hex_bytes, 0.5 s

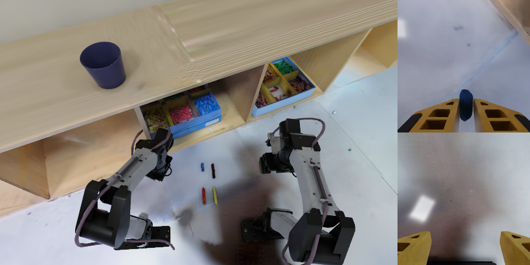R 271 793 309, -1 99 11, 100 1 7, 59. L -155 864 321, -7 99 10, 40 -6 91, 10. Camera 913, 0 86 50, 100 0 0

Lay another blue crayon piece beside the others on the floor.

8008008008008008005C055493779083477EC3DFFF
